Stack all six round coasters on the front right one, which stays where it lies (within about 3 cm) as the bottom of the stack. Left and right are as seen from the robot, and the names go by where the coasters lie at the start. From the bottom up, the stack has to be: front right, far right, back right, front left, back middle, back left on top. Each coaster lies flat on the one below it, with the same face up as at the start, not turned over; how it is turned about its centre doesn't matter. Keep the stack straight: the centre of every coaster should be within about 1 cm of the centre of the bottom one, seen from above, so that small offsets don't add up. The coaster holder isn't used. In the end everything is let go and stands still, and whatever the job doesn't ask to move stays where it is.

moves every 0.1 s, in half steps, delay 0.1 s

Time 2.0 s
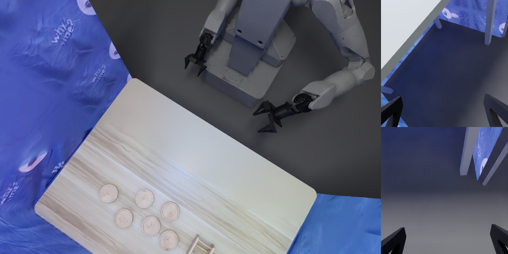C577 R500852416461566436415501553089e577793542 L572771314424561476494530595089e700778379 E500524

R519536535511500495500 L468448440495520477500e472408376
R523534537513500494500 L458446429496520472500e451404364
R527530540515500493500 L448444417497522464500e429398351
R527526540513500494500 L444442410497522462500e413396349
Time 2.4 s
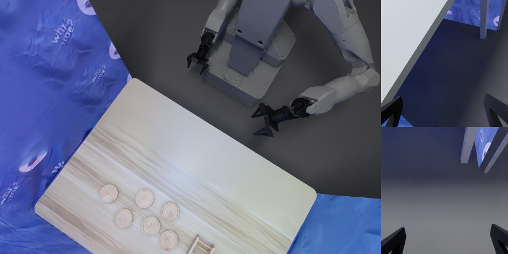C577 R504858421464571440415501552089e578791544 L568767310428567482504530595089e697770366 E500524

R527526540513500494500 L432444398499522456500e388390339
R528526541515500493500 L422442386499524449500e364382330
R516516530508500495500 L432446394499520453500e378390349
R514516527507500496500 L426444388500520451500e363384347
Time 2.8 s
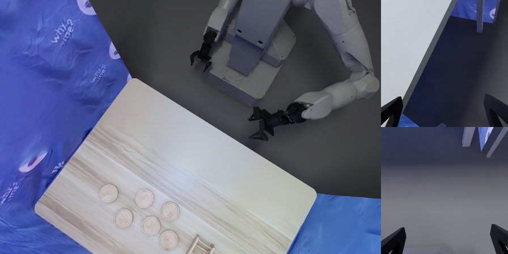C577 R510863428467577445415501552089e580788546 L563766306432572487513529595089e691765356 E500524

R523520533511500495500 L414444377500522443500e338374342
R517516527510502496500 L423446388501518448500e351384359
R522520531510502494500e496488517 L412448378501520441500e329372354
R512514523508500497500e489492516 L424448389501516448500e347378371
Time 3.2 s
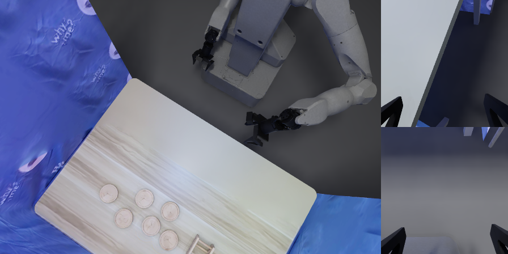C577 R513865431469581449415501553089e582786548 L558765300439578491520527594089e683760348 E500524

R512512523508498497500 L423448388500516446500e342374374
R519522535511500495500 L413448379500518439500e320358374
R515518531510500496500 L424450389498516444500e342366389
R520522537513500494500 L416450383500516439500e320352388
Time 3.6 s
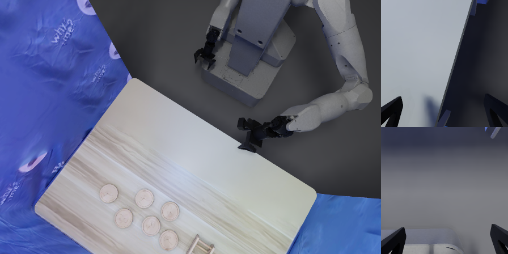C577 R517868435472583452415501553089e582785550 L552764294447585495527523593089e673755340 E500524

R520520532511500495500 L419450385500516439500e324350398
R526524538513500494500e498488515 L412452381499516434500e305338402
R517516527510500496500e492490514 L426452395497514443500e331346417
R518516529508498495500 L426452393498512440500e323340424
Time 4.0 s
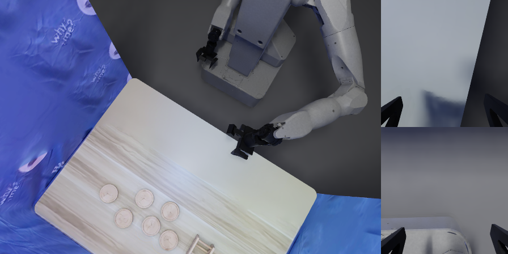C577 R521871439475587458415501553089e583783551 L545764288458591499535517592089e661747332 E500524

R515518531510500496500 L427452394495512439500e321338435
R513516529510500496500 L438452404495510447500e341348445
R512516528508500495500 L443452408494508449500e347352454
R512514523507500496500 L450452416494508452500e356360465
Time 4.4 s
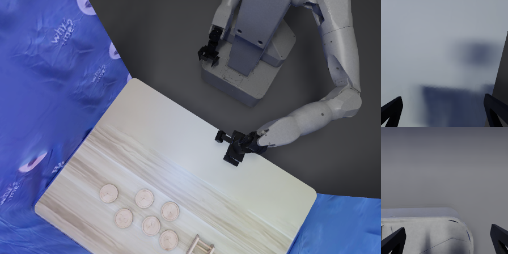C577 R524873443477589462415501553089e582782552 L538764282472596502542510590089e648737327 E500524

R513514525508500497500 L456454421493506458500e371372474
R512512523508500497500e485494514 L464456431494504464500e388386482
R510510520507500496500e482494516 L471460442494504471500e407402490
R507508519505498497500 L476464454495502480500e426420494
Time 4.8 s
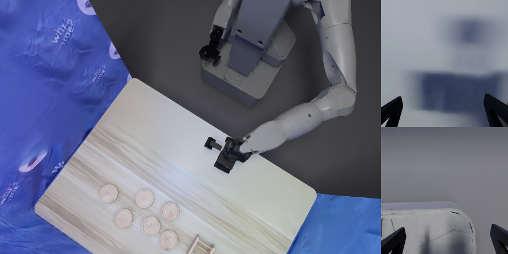C577 R527875445479591464415502553089e582781553 L533762274490600501546503589089e634724323 E500524

R501510521506500499500 L479470466497502488500e442438498
R505510520506500499500 L482478478497502492500
R504508518e484496512 L492490486
R502506515e484496512 L501506490
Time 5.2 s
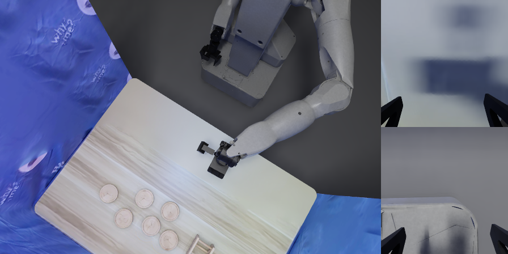C577 R528876447480592466415501553089e581781554 L528756270499600499548501588089e623713323 E500524

R500504512 L506510494e502492499
R497502511 L508508495e504492500
R496502509 L507502493
R498502508 L505494490
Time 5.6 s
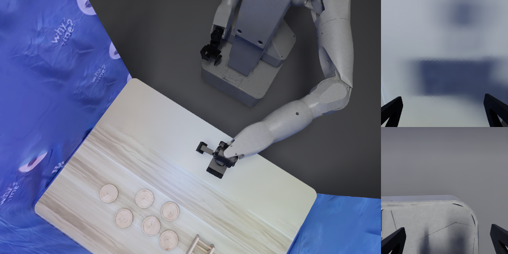C577 R529877448481592467415501553089e579781555 L528759270501600500548500588089e622712323 E500524

R499502506 L506502494
R498500504 L505504497
L502504499
hold
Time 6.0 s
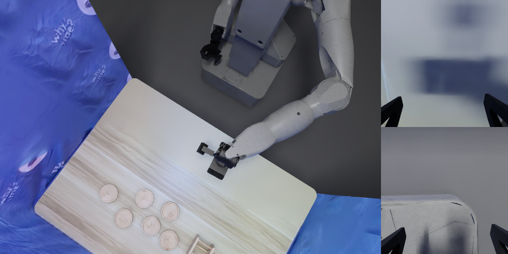C577 R529877448481592467415501553089e579780556 L529758269500600499548500588089e622712323 E500524

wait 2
B505500497
B510500495
B515500493
B518499492
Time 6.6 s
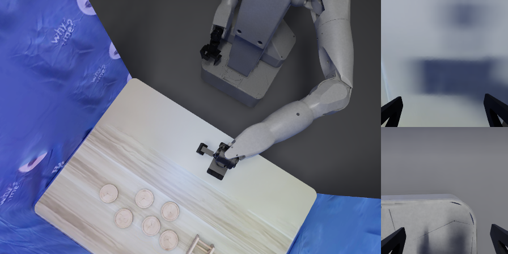C577 R528877448480592467415501553089e579780555 L528758268500600500548500588089e621712322 E500524

B519499491
B519499491
B519499491
B520499491
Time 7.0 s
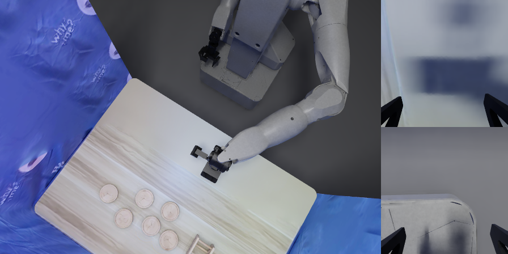C577 R525877445480592468416501555089e578780551 L522758265500600500550500587089e616712317 E500524

B520498492
B520498492
B520498491
B520498491
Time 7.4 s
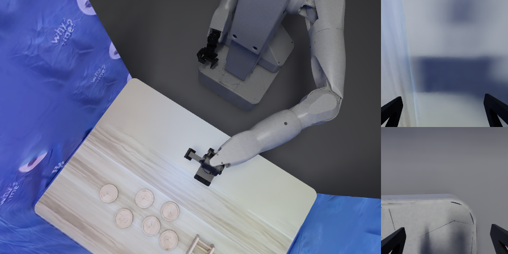C577 R522877442479592468417501556089e577780547 L516758262500600500551500586089e611712313 E500524

B520498491
B520499491
B519499492
B519499492
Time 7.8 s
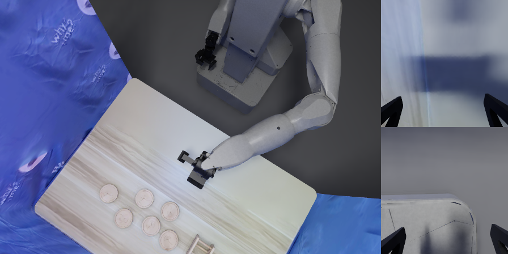C577 R519877439479592469419501558089e576780543 L509758260500600500553500585089e605712308 E500524

B519498491
B520498491
B520498491
B520498491
